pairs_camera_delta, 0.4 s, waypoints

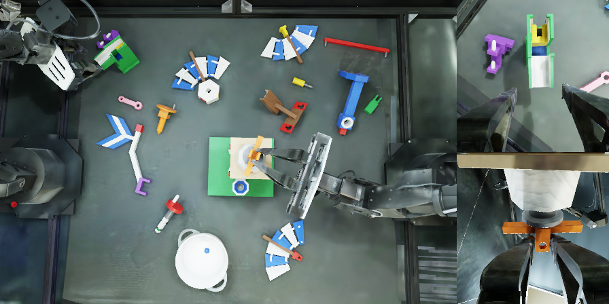R 55 9 491, -93 -35 5, -36 93 -8, 14. L -312 -207 628, 40 -23 89, 63 77 -8, 47. Camera 694, -2 -9 -100

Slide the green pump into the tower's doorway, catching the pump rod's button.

R: position x=-1 y=+0 z=+0 rotation rx=-0.4 ry=-0.1 rz=+0.1 grip=-14 | L: position x=+10 y=-3 z=+14 rotation rx=+0.0 ry=+0.4 rz=+1.5 grip=+1
